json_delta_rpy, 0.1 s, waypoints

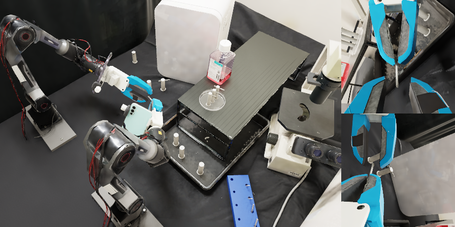R 315 -45 122, 61 74 -27, 53 -14 84, 2. L 320 -2 125, 33 -88 -35, -52 13 -84, 30. Camera -108 -562 904, 44 44 -79, 71 -71 0

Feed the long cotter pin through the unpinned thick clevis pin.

{"right": {"position": {"x": -0.9, "y": -0.8, "z": 0.3}, "rotation": {"roll": -0.2, "pitch": -0.4, "yaw": -0.4}, "grip": 0.00}, "left": {"position": {"x": -0.3, "y": -0.4, "z": 0.6}, "rotation": {"roll": -0.2, "pitch": 0.3, "yaw": 0.0}, "grip": 0.00}}
